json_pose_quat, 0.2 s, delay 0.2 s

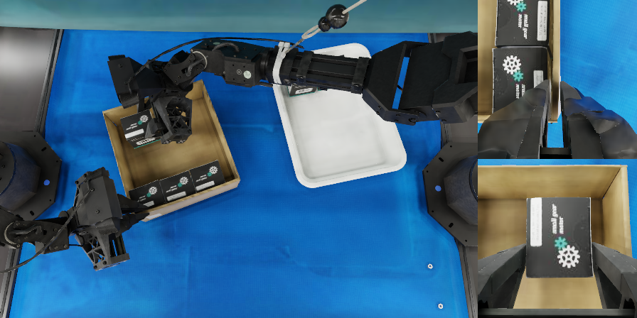R 112 186 74, -23 61 -76, 93 36 1, 47. L -62 175 78, 24 -61 -76, -94 -35 -2, 6. Camera -137 -4 687, 28 1 -96, 3 -100 -1
{"right": {"position": [0.112, 0.186, 0.074], "rotation": [0.286, -0.528, -0.775, -0.199], "gripper": 0.047}, "left": {"position": [-0.062, 0.175, 0.078], "rotation": [0.193, 0.768, -0.538, 0.290], "gripper": 0.006}}

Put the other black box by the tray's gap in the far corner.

{"right": {"position": [0.105, 0.184, 0.051], "rotation": [0.268, -0.522, -0.788, -0.186], "gripper": 0.061}, "left": {"rotation": [0.193, 0.768, -0.537, 0.290], "gripper": 0.002}}
